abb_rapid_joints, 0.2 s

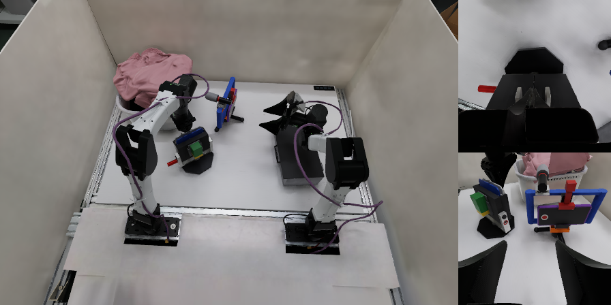R joints 4 106 53 64 -71 11, 402 -110 208, 24 97 6, 97 -24 -2, 70. L joints -16 110 98 -70 -11 -50, 361 208 144, 20 14 -97, 57 -82 0, 0. Camera -200 26 988, 49 0 -87, 4 -100 2
T_ROB_R: MoveAbsJ [4.3,106.4,53.0,64.0,-71.0,10.9], vmax, fine, tool0;
T_ROB_R: g_MoveTo 70.0;
T_ROB_L: MoveAbsJ [-16.3,109.6,98.2,-70.1,-11.3,-49.8], vmax, fine, tool0;
T_ROB_L: g_MoveTo 0.0;

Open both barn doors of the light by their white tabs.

T_ROB_R: g_MoveTo 70.3;
T_ROB_L: MoveAbsJ [-16.3,109.6,98.2,-70.0,-11.3,-49.7], vmax, fine, tool0;
